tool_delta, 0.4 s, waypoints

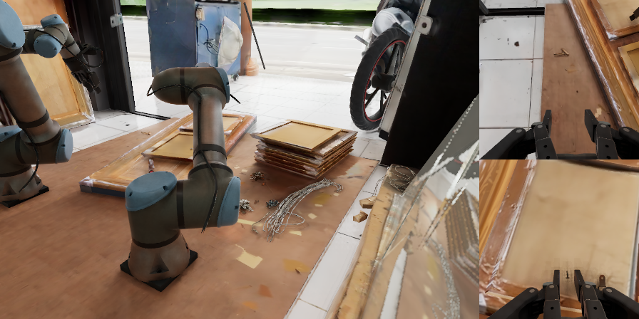R -161 499 1587, 2 94 34, 100 0 -4, 23. L -640 293 1414, 22 90 36, 85 0 -52, 49. Camera 575, 0 41 91, 100 0 0

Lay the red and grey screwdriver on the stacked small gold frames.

R506500484500500501526 L500500499500500499501
